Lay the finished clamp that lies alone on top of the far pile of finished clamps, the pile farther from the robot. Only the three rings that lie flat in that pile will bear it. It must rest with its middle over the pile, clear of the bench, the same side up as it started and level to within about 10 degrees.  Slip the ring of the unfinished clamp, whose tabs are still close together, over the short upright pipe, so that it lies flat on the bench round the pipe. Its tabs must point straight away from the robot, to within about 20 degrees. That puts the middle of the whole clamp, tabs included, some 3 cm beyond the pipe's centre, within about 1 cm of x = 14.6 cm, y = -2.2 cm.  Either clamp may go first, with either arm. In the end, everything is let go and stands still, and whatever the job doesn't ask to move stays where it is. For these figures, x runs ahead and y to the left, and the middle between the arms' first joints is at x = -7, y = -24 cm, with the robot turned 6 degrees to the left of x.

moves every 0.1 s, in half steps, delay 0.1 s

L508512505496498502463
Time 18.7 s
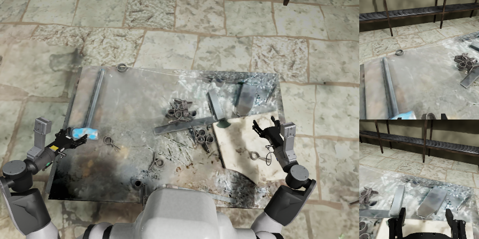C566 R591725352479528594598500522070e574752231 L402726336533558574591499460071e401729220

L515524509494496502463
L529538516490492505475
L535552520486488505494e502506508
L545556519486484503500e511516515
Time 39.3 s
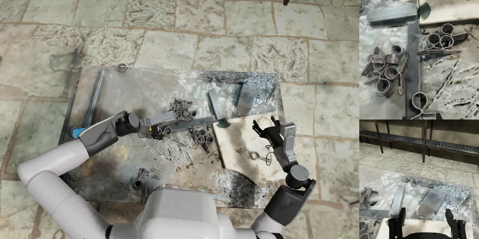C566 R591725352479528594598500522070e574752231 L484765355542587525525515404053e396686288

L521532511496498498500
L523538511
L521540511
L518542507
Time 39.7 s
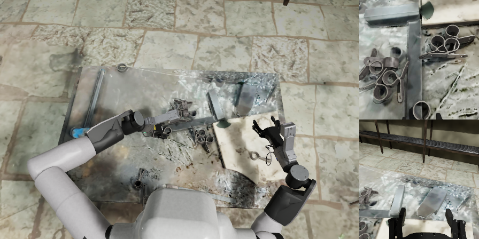C566 R591725352479528594598500522070e574752231 L488770357542587524526514404053e400689291

L516542505
L512534503498500502493
L510524501498500502493
L504514502500500500460e506516502
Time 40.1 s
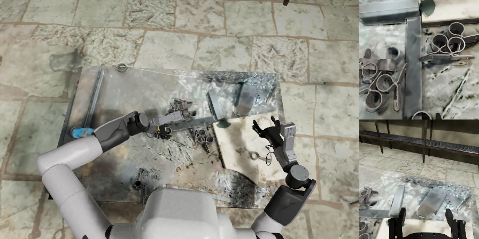C566 R591725352479528594598500522070e574752231 L492777359542588523526513404048e404692294

L500508500500500500460e500512498
L500504496498500500464
L496504496498500500464
L496504498498500500464
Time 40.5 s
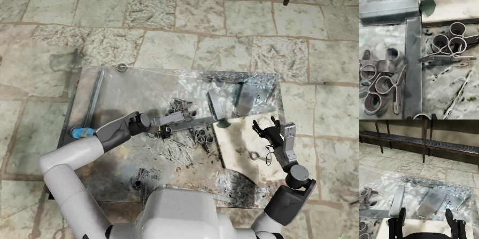C566 R591725352479528594598500522070e574752231 L492778359542587523525513404037e404693295

L498504498
L498504498
L496504498
L496504498
L496504498
L496504498
L498504498
L498504498
L498502498
L496502498
L498504498
L498504498
L498502498
L498502498
L498504498
L498504498
L498502498
L496502498
L498504498
L498504498
L498502498
L498502498
L498504498
L498504498
L498502498
L501462512496490500490
L503420524492482499490
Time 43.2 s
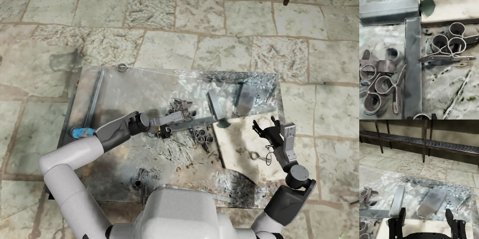C566 R591725352479528594598500522070e574752231 L491777359541589522528510405036e406693296

L523408573492474493490
L531426606489466491490
L526464595492470493490e561516540
L520490569494478494490e550520527
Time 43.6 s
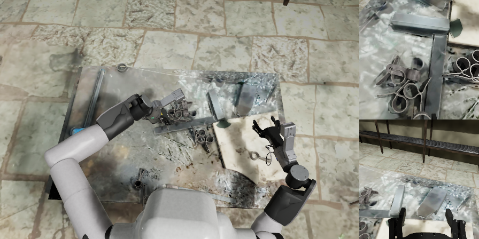C566 R591725352479528594598500522070e574752231 L495762375540588525548503412036e411691300

L512506529494490496490
L507502510
hold
L504498500
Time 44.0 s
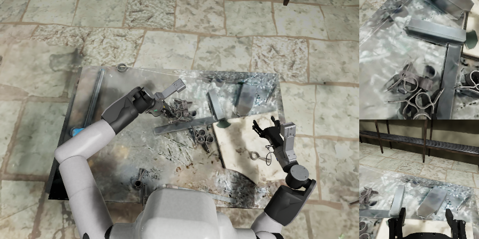C566 R591725352479528594598500522070e574752231 L496764379540588524552499414036e416693303

L504498500
L502498500
L502498500
L504498500
L504498500
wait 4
L511502513502498500490
L520506527502494500490
L526514536
L529522540
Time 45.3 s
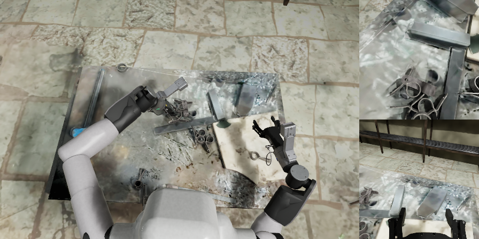C566 R591725352479528594598500522070e574752231 L499764382540588526553500415036e420694305

L522528537
L518528531
L509524519
L505520510
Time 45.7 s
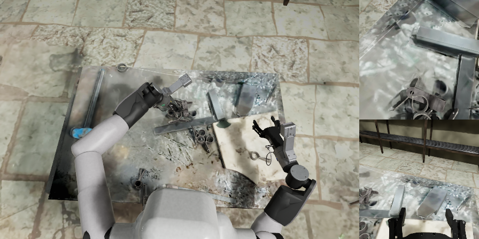C566 R591725352479528594598500522070e574752231 L504769390540588526554500416036e429695308

L500514504
L500510500
L498506498498500500516
L498504500498500500516
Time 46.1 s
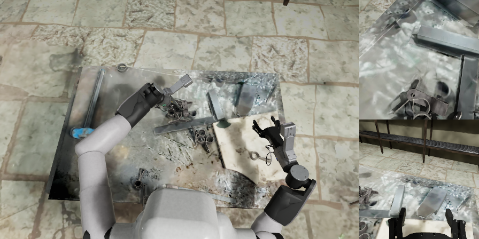C566 R591725352479528594598500522070e574752231 L504771390540588525554500416037e431696309

L498502500500500500514
hold
hold
hold
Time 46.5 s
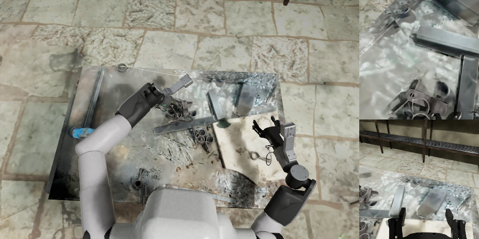C566 R591725352479528594598500522070e574752231 L504771390540588525553500415051e431696309

hold
hold
L500488500500500500505
L500476500500500500505
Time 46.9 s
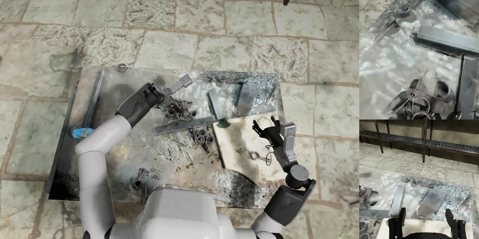C566 R591725352479528594598500522070e574752231 L504771390540588525554500416052e431695309

L494452498
L488436495
L475424488
L467422480
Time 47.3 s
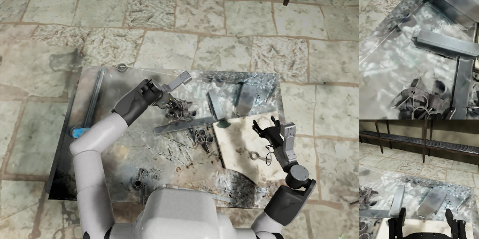C566 R591725352479528594598500522070e574752231 L502762389540588525554500416055e427692308

L469442484
L479464487
L489484491
L496494498
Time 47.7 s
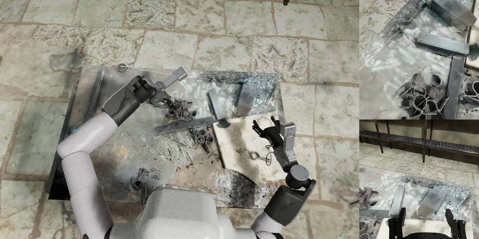C566 R591725352479528594598500522070e574752231 L497752386540588526554500416055e420688306

hold
hold
hold
hold
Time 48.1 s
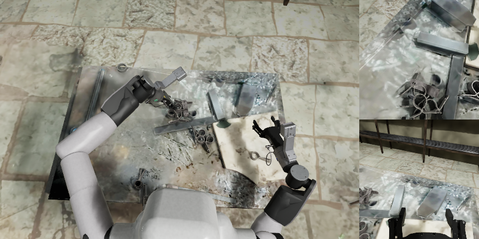C566 R591725352479528594598500522070e574752231 L497752386540588525554500416055e419687306

hold
hold
hold
hold
